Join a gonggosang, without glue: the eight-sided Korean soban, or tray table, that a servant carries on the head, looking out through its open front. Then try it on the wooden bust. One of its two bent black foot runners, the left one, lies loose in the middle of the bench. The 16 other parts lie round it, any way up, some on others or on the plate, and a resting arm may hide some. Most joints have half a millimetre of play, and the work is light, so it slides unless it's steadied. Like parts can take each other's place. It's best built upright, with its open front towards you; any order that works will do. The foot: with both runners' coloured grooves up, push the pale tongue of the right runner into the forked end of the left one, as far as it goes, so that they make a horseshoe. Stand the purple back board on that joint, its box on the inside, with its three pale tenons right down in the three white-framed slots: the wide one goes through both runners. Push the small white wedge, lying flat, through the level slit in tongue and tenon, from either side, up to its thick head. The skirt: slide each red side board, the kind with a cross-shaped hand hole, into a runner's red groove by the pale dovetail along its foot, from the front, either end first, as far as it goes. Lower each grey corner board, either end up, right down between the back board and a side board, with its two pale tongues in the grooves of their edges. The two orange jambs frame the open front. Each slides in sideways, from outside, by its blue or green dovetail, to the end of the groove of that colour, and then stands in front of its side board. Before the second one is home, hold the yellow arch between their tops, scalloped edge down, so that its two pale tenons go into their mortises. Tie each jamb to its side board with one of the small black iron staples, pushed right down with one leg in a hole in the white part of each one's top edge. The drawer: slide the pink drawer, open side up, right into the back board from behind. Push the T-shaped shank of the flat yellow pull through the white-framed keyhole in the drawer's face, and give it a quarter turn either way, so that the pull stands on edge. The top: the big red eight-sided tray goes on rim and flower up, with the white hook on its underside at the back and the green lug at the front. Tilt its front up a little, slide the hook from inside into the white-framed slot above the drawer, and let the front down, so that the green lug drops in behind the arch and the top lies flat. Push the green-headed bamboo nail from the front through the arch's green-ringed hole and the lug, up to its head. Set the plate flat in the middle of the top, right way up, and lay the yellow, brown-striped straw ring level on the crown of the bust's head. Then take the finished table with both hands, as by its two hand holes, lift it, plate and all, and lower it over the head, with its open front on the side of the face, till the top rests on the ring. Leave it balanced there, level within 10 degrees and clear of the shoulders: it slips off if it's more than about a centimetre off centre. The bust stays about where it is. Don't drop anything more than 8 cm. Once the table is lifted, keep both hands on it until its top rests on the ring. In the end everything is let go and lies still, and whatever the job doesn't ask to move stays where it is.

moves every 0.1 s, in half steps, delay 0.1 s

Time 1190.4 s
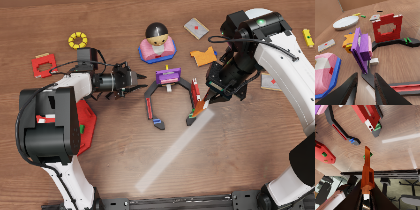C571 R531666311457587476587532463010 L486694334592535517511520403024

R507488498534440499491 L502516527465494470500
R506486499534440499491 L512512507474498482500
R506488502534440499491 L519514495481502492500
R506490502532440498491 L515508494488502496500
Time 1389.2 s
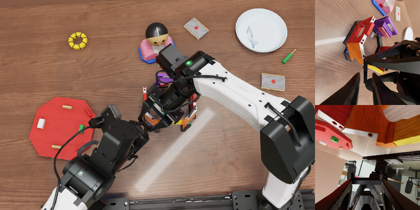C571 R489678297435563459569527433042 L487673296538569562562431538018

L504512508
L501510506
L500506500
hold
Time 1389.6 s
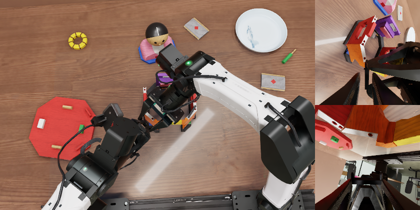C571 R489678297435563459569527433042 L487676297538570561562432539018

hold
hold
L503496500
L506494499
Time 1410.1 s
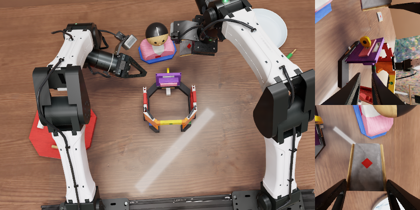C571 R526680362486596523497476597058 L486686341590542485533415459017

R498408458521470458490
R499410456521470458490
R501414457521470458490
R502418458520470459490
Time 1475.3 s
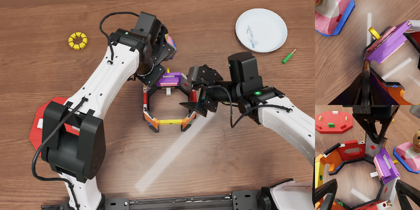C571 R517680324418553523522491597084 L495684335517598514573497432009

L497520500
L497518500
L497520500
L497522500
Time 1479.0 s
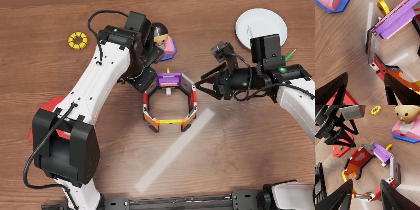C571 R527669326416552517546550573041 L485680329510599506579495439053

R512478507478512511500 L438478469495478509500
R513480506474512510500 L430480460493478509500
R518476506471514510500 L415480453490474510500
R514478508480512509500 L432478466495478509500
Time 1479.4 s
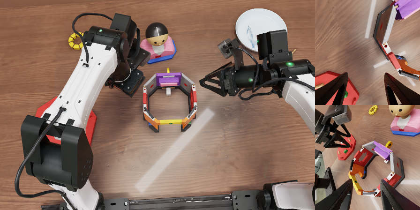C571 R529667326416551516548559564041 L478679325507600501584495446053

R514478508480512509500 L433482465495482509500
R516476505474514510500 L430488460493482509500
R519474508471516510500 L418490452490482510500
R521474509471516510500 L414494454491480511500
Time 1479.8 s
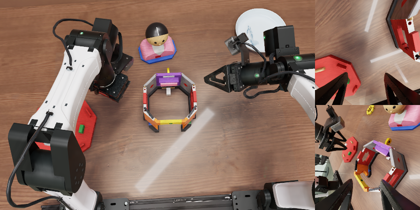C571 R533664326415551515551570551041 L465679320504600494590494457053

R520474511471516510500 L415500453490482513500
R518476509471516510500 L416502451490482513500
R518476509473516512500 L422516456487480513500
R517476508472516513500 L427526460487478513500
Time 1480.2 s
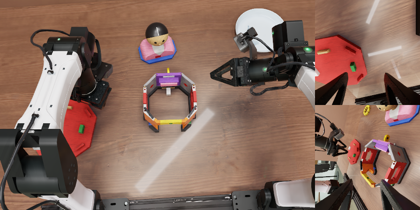C571 R536661327415550514551579534041 L452682314500599486595495468053

R517478508473516512500 L433534465486478514500
R511482509480512509500 L447528471488482511500
R512482507477514510500 L458532479488482511500
R512482507474514510500 L467534481488482511500
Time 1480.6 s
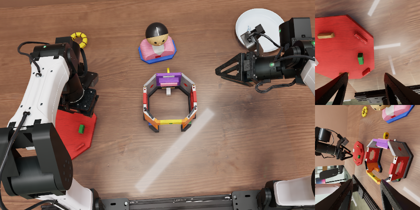C571 R539659327414548514550584520041 L444687309498598479597497478053

R514482508474514510500 L468534482490482510500
R509486507481512508500 L476524486493486509500
R511484506474514510500 L487518487495492503500
R512484504467518512500 L497516488496496499500
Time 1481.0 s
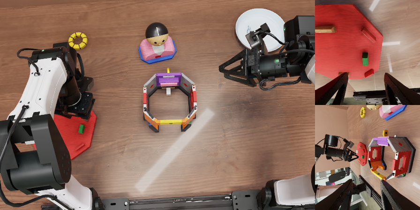C571 R541657327413547513548587505041 L440692307497597474599499484053

R511484509474516510500 L499514489
R506494505479512507500 L496510492
R503502502482508503500 L495506493
R503510500482508503500 L497504495
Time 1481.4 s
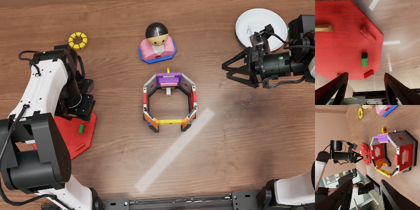C571 R542657327412546513545589491041 L440693306497596473599498484053

R503514500482508503500 L497504495
R501512498485506503500 L495504496
R503512500489504501500 L495502496
R502512497492504501500 L497502498
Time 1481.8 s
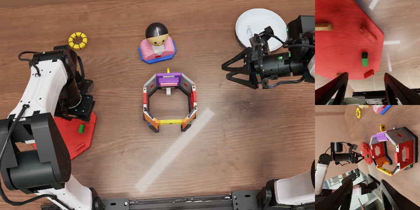C571 R542657327412546512545588485041 L440693306498596473599498484053

R502510497492502501500
R502508497492502501500
R502508497494502501500
R503508500
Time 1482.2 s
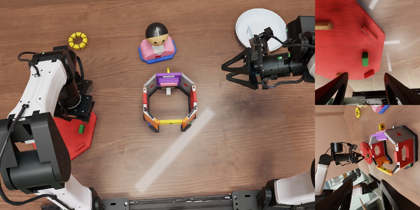C571 R542658326412547512544588483041 L440694306498596473599498485053

R503506500
R503506500
R501508498
R500506497
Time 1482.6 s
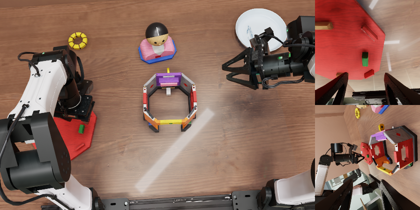C571 R542658327412547512544588482041 L440694306498596473599498485053

R500506497
hold
hold
hold
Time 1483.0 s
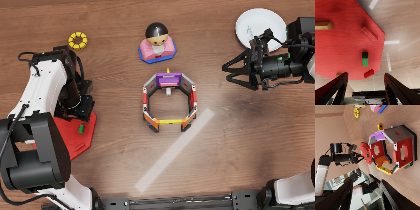C571 R542659326412547512544588481041 L440694306498596473599498485053

hold
L495518496
L492532491502498501500
L492528488
L496524486
L496522492
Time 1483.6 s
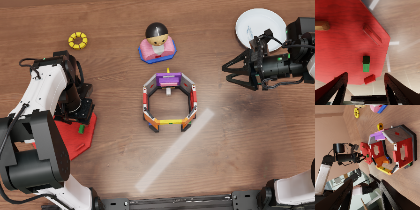C571 R542659326412547512544588481041 L439698305498596473599498487053

L497522490
L496520492
L498516493
L499516494
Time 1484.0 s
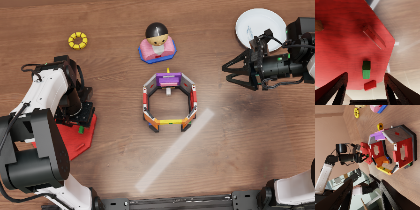C571 R542659326412547512544588481041 L438702304498596474599498488053

L498512496
L498512496
L498514496
L498510496
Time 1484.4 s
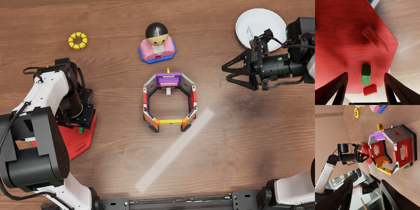C571 R542659326412547512544588481041 L438705303498596474599498488053

L498504496
hold
hold
hold
L497498500500502500460
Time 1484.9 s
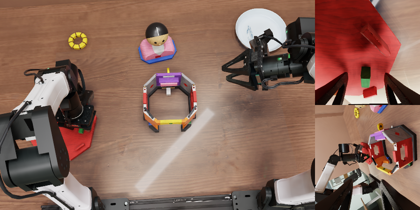C571 R542659326412547512544588481041 L438706302498596473599498488053

L499498502500502500460
L499498502500502500468
L500498500500502500486
L500498500500500500488
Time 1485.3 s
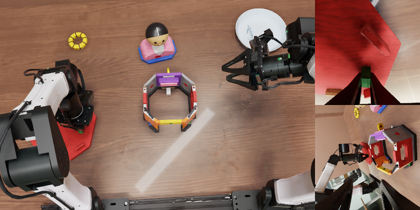C571 R542659326412547512544588481041 L438706302498596473599498487012

L499498502500500500488
L499498502500500500488
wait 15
R482514494500500497500 L499474514506500502490
R466526488501498496500 L496446528512500504490
R462520493496500499500 L497434520510500503490
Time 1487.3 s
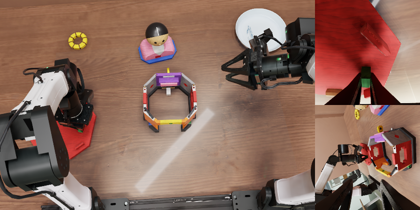C571 R542660327412546513544588483041 L438705303498596474599498487012

R463502501494502501500 L500430510509500502490
R479492504494504501500 L516444492511502493490
R487492497493504499500 L528462484515504481490
R492494494 L540460485520506472490
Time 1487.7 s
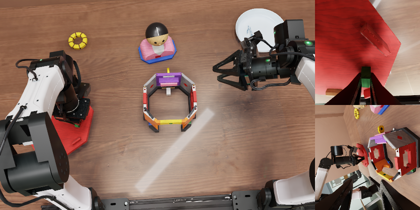C571 R537663328412546513543588481041 L438697305498597477599498487012

R492494494 L549458483523510465490
R493494492 L558450488527512463490
R492492494 L564444490528512461490
R497492495 L570436499530514462490
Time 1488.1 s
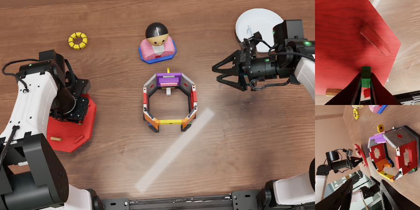C571 R537663328412546512543588479041 L442689306511599490598488483012

R498494496 L573432507529516464490
L567436512528516468490
L570428515531516468490
L576418514535516466490
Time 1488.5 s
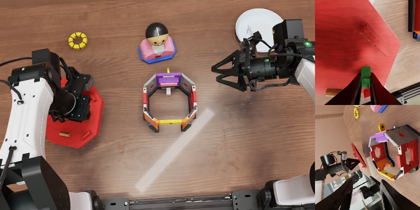C571 R536662327412546512543588480041 L448681306525597500594476477012

L566430507528514471490
L571428508528512468490
L576424507527510466490
L569430504524510470490
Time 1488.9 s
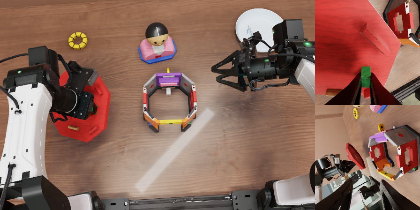C571 R536662327412547512544588480041 L455673307536593510590468470012

L573422507529510470490
L578418511532510466490
L573424512529510470490
L577420510532510466490
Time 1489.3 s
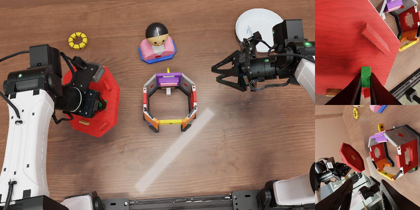C571 R536662327412547512544588480041 L463665308546587517585462463012

L582416506531512464490
L574422500526512467490
L583430489521512463490
L590436487521514461490
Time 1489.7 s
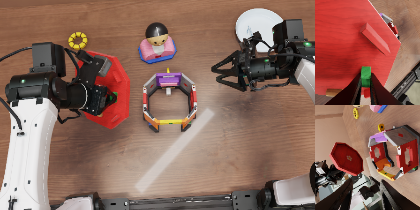C571 R536662327412547512544588480041 L471657310557578525579457455012

L598430486525516456490
L599432479522516453490
L576450476510514462490
L574452472509514463490
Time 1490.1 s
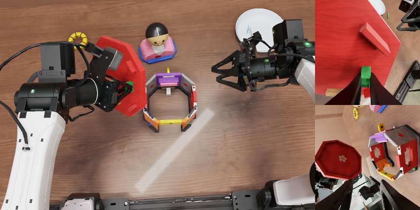C571 R536662327412547512544588480041 L482648312569564534570454445012

L578448475515516461490
L587442474521518458490
L586444469516520457490
L582456468514520457490
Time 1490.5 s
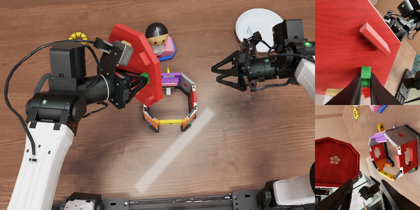C571 R536662327412547512544588480041 L491640314579547539560454434012

L577466467512520459490
L572486468507520462490
L568502472503522464490
L546512470496518476490
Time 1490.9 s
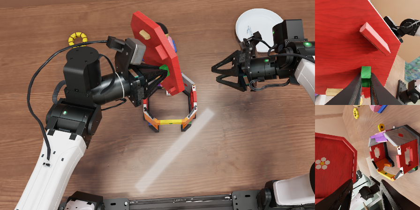C571 R536662327412547512544588480041 L502634314589524539546455423012

L542520472495518478490
L543518475504516475490
L536516475505516481490
L530530472498516483490
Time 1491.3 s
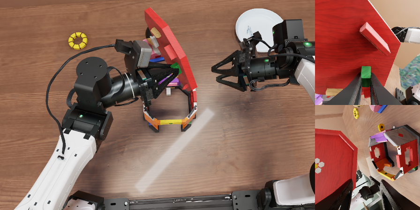C571 R536662327412547512544588480041 L507634315593508536536456418012

L527528476502514484490
L528526474504516485490
L526530474500514490490
L516528480502510491490
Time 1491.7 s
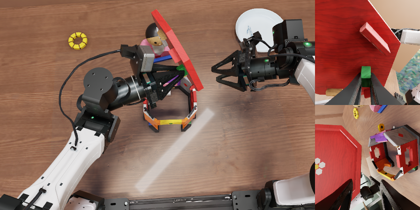C571 R536662327412547512544588480041 L510636315594498534530458414012

L511524483505508491490
L507524488506504492490
L506524487502504494490
L505520484
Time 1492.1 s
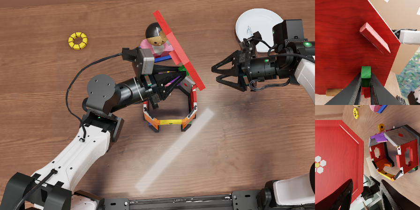C571 R536662327412547512544588480041 L511638315594491532527461412012

L506514482
L506510479
L506508479
L505506484
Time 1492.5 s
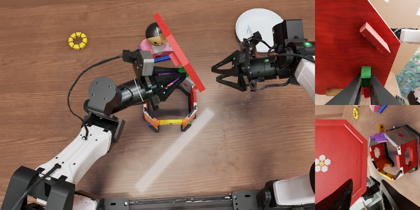C571 R536662327412547512544588480041 L511640315594490532526460412012

L503498487
L502496491
L501496493
L499494494
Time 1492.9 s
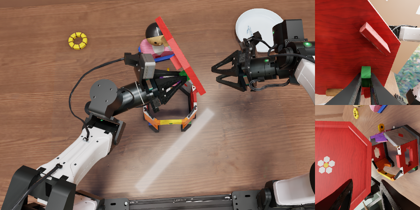C571 R536662327412547512544588480041 L512641314595491531525459412012

L500492497
L500492497
L500494497
L500496500
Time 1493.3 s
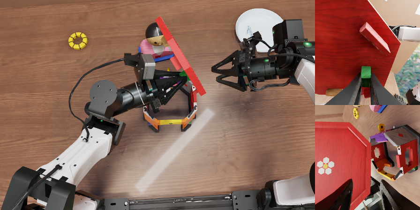C571 R536662327412547512544588480041 L512641313595490531525460412012

hold
hold
R484508500497496500491
R470516499494494501491
R474518500493494502500
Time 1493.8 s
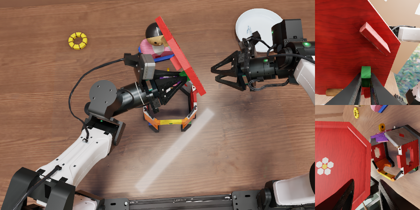C571 R535662327412546512544588482034 L512641313595490531525460412012

R476524501489500501500
R478530505487502500500
R478530503484504500500
R482530503486504499500
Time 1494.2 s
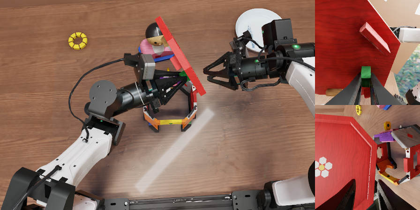C571 R530663327411545510544589485032 L512641313595490531525460412012

R486530504484504498500
R488528503486504499500
R491528505487504497500
R489530504485504496500
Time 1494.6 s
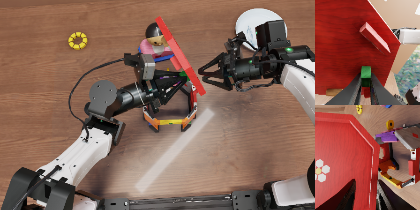C571 R527664327411544510543589485032 L512641313595490531525460412012

R489530504488504496500
R492532504488504496500
R494530501485504496500
R496526499485504496500
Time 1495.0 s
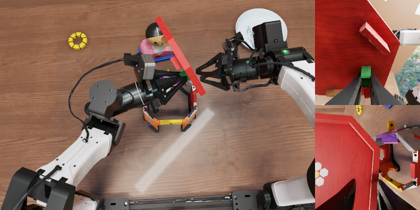C571 R526665328411544510542589485032 L512641313595490531525460412012

R496526499487502497500
R496526499488502496500
R496526499488502496500
R497524500490502497500
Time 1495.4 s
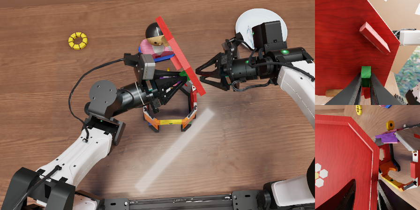C571 R526665328411544510542589483032 L512641313595490531525460412012

R498520499492500497500
R502512501
R506498505
R506492505
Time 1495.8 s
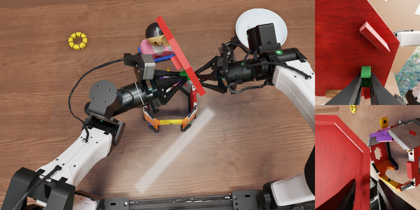C571 R525669327412547508544587478032 L512641313595490531525460412012

R505492504
R503492505
R502492504
R502492504
R500492503
R500492503
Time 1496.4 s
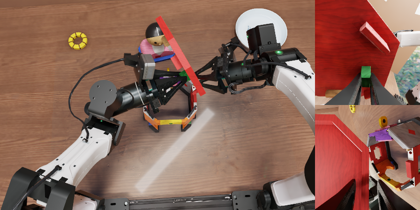C571 R525669327412547507544587478032 L512641313595490531525460412012

R499492504
R500492503
R500492503
R499492504
R500492503
R500494503
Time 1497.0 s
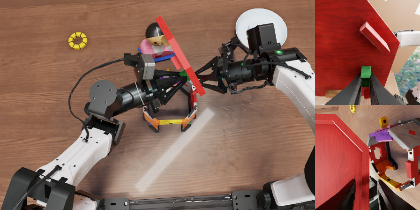C571 R525669327412547507544587479032 L512641313595490531525460412012

R500496503
R502496501
R500496500
hold
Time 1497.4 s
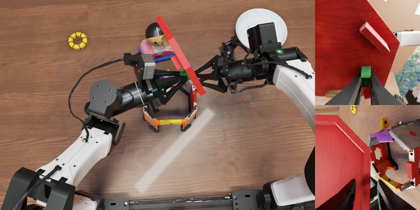C571 R525669328412547508544587479032 L512641313595490531525460412012

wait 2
R498498499500500500468
R498498499500500500468
R500498500500500500490
R498498499500500500490
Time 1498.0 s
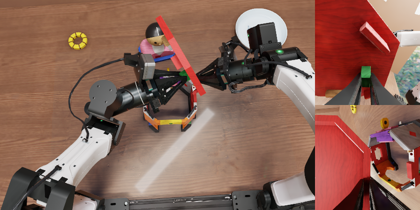C571 R525669328412547508544587479010 L512641313595490531525460412012

R498498499500500500490
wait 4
L500502500500500500514
L500500500500500500509
L500502500499500502506
R498496499 L498510499
R498496499 L498510499
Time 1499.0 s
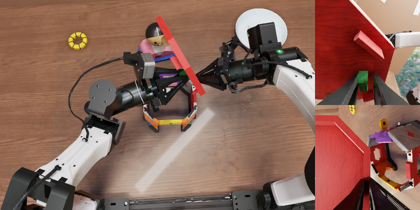C571 R525669328412548508545587479010 L512639313595489531524462411021

R498496499 L498508499
R498496499 L498506499
R498496499 L491496493500500500500
R498496499 L482486488506500499500
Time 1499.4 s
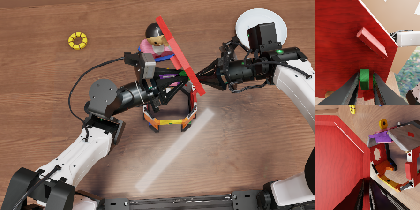C571 R525669328412548508545587479010 L512640314595490531525461411021

R498496499 L480486484506502499500
L478496483
L474506482
L471512479
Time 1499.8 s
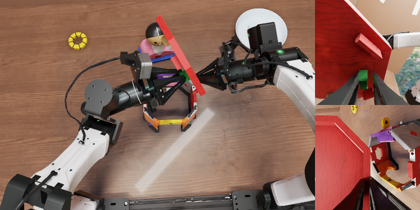C571 R525668327412546508544587479010 L510638312595489530524464410021

L463516476
L459518475
R502482504509500492490 L461522479486502499539
R502462507520498485490 L468526482475502496539
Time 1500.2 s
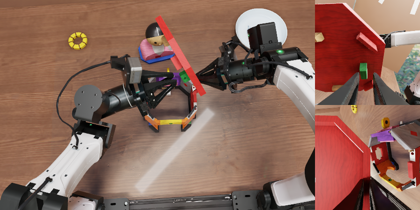C571 R525668327412546508544587479010 L505638311595488530524466409021

R504460508526498477490 L471532482465500493518
R502468507531496471490 L467540484459498490500
R503488500525496466490 L462544483455496490500
R506498499523496462490 L461548485453496488500
